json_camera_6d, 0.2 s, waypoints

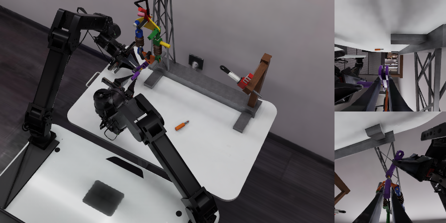R -126 -123 1425, 53 -68 50, -82 -57 9, 14. L -117 -169 1497, 76 65 7, 53 -68 50, 15. Camera 1233, 0 -57 -82
{"right": {"position": [-0.126, -0.123, 1.425], "rotation": [-0.226, 0.454, 0.862, -0.817, -0.571, 0.087], "gripper": 0.014}, "left": {"position": [-0.117, -0.169, 1.497], "rotation": [-0.373, 0.344, 0.861, 0.534, -0.679, 0.503], "gripper": 0.015}}

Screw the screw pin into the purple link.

{"right": {"position": [-0.129, -0.119, 1.414], "rotation": [-0.232, 0.445, 0.865, -0.810, -0.580, 0.081], "gripper": 0.000}, "left": {"position": [-0.117, -0.169, 1.496], "rotation": [-0.371, 0.348, 0.861, 0.532, -0.680, 0.505], "gripper": 0.000}}
